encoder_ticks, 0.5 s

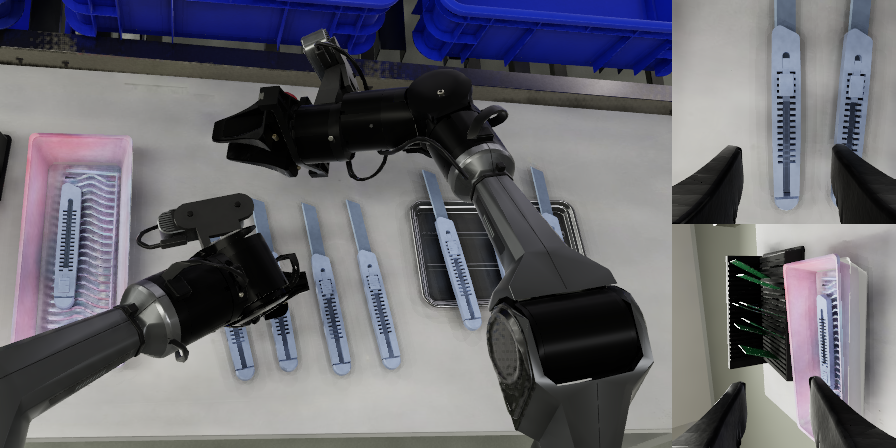R joints 6 112 -87 70 63 -17, 429 -57 204, 20 86 -47, -2 -48 -88, 31. L joints -58 117 -94 17 60 -77, 296 -58 88, 26 -3 -97, 17 -98 8, 48. Camera 5 0 875, 43 -20 -88, -10 -98 18
2120,3327,1055,2839,2767,1855,31,1387,3379,982,2240,2727,1174,48

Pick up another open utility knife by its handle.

2120,3327,1055,2839,2767,1855,31,1329,3422,1010,2244,2717,1103,42
